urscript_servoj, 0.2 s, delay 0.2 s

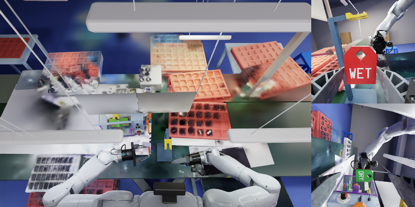R joints -48 -20 2 -101 -77 -36 -60, 234 -67 221, -14 99 2, -11 -4 99, 82. L joints 85 -15 -44 -107 -50 -35 -41, 288 95 223, 20 -98 -6, -97 -19 -13, 54. Camera 30 56 1284, 49 0 -87, 1 -100 1
servoj([-0.8330, -0.3574, 0.0290, -1.7549, -1.3415, -0.6289, -1.0461]) # right
rq_move(2) # right
servoj([1.4899, -0.2628, -0.7625, -1.8638, -0.8667, -0.6183, -0.7096]) # left
rq_move(89) # left

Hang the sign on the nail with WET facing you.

servoj([-0.8566, -0.2477, 0.0176, -1.7843, -1.3430, -0.6126, -1.0781]) # right
rq_move(1) # right
servoj([1.7374, -0.1102, -0.7277, -2.1247, -0.6627, -0.6882, 0.1444]) # left
rq_move(215) # left
